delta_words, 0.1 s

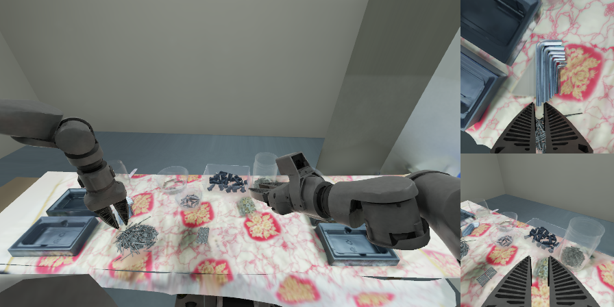R 83 397 414, -41 57 71, 86 0 51, 32. L -369 539 399, 0 100 1, 82 0 58, 17. Base. Camera 557, 0 54 84, 100 0 0

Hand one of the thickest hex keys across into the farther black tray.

R right 0 close 1 L left 1 down 2 tipaway 0 close 1
